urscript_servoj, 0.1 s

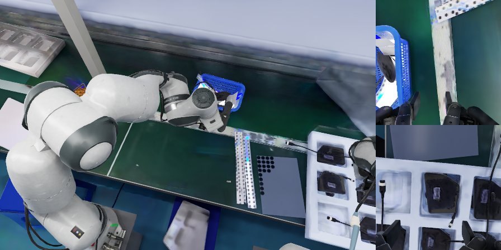R joints -16 -15 -12 -149 -4 134 -118, 374 -552 202, 1 0 -100, 100 6 1, 89. L joints -23 17 -8 -127 36 160 32, 535 36 138, 37 -3 -93, -92 10 -37, 42. Camera -25 -12 1076, 47 12 -88, 24 -97 0
servoj([-0.2739, -0.2663, -0.2038, -2.6020, -0.0768, 2.3433, -2.0584]) # right
rq_move(0) # right
servoj([-0.4026, 0.2910, -0.1463, -2.2211, 0.6330, 2.7855, 0.5604]) # left
rq_move(135) # left

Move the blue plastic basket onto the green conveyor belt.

servoj([-0.4046, 0.2602, -0.1481, -2.2542, 0.6342, 2.7895, 0.5502]) # left
rq_move(136) # left
